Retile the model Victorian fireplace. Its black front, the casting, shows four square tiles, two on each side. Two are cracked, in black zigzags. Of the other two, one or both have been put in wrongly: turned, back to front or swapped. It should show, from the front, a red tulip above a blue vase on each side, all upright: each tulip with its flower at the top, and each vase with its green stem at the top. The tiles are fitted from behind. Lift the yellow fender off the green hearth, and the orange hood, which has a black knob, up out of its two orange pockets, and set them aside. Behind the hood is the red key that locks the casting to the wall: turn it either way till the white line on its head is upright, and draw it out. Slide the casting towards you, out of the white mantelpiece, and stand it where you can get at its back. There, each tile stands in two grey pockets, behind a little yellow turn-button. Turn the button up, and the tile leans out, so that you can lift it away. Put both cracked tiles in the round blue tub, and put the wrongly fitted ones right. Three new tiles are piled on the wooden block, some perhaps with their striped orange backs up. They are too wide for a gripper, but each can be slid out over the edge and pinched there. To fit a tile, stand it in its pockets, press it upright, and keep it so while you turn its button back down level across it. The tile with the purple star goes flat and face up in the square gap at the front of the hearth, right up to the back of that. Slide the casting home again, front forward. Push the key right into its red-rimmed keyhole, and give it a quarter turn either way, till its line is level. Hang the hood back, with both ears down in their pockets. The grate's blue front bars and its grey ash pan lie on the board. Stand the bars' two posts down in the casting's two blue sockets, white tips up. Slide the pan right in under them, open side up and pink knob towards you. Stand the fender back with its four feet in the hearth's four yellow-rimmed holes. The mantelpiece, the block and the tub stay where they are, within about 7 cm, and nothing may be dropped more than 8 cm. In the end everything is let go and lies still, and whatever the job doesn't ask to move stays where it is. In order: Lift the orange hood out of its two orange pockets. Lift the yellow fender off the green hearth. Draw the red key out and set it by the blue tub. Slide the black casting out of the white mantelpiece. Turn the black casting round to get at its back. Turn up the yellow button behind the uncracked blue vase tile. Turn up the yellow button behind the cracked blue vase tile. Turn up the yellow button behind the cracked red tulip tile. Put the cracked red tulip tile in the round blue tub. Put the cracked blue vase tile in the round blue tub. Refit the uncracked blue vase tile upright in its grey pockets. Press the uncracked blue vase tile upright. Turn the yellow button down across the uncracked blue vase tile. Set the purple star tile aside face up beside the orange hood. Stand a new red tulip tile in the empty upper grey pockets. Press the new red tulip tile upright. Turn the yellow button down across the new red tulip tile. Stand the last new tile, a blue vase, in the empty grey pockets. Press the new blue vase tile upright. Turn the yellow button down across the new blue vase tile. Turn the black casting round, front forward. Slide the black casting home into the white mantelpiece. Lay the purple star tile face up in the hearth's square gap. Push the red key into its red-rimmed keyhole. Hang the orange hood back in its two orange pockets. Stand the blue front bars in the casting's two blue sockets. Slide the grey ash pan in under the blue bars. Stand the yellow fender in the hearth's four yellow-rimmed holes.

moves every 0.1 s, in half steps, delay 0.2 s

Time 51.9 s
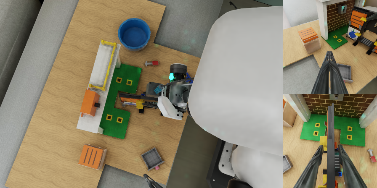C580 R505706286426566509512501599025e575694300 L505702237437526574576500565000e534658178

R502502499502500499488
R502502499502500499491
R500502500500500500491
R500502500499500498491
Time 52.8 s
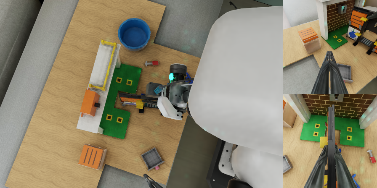C580 R504705286425566509512500599009e574694300 L505702237437526574576500565000e534658178

R501472497501490502491
R500480494498480501491
R499486492498468501491
R498490494501464502491
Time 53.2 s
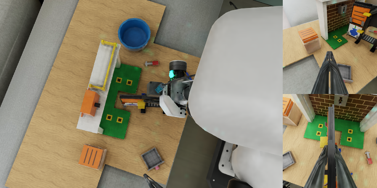C580 R505701285426567501502501600009e573694302 L505702237437526574576500565000e534658178

R498492494502464504491e488494544
R498494494502464504491e488494544
R500496494501464502491
R498496494501464502491
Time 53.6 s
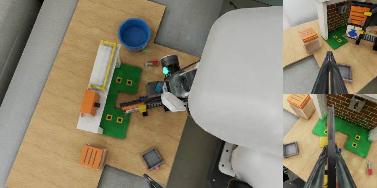C580 R505700283428567481476501597009e571693309 L505702237437526574576500565000e534658178

R498496494501464502491
R498498496501464502491
R498498496501464502491
R498498494501466502491
